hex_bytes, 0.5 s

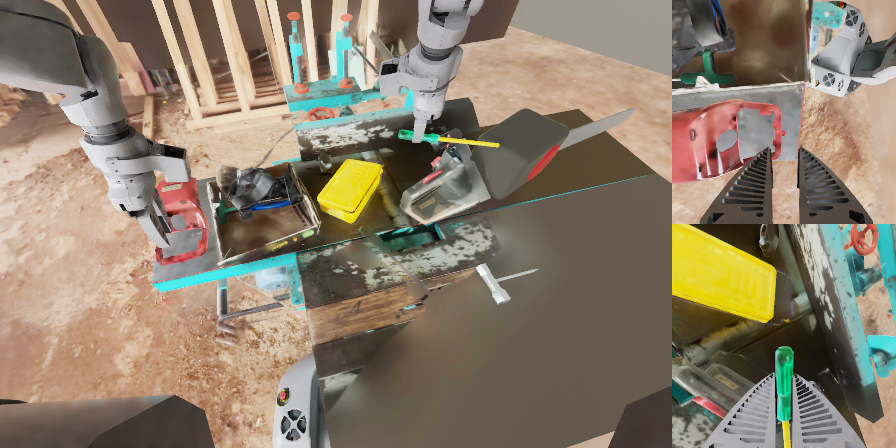R 198 417 586, 14 94 32, 18 -35 92, 19. L -385 488 334, -12 98 -14, 30 -10 -95, 35. Base. Head 0 54. Camera 599, -1 80 59, 100 2 0

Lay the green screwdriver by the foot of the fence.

86CB1E91B62D8A8582FFF800800800800800800B4F800800800800800
